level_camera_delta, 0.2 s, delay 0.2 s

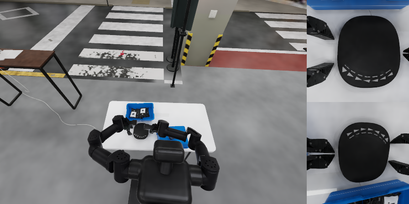R 9 1252 580, -27 94 21, 4 -20 98, 4. L -206 1274 590, 17 98 6, -2 7 -100, 62. Camera 1285, 2 79 62, 100 -3 0

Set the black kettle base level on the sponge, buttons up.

R494514502500500500499 L511500502500502499500
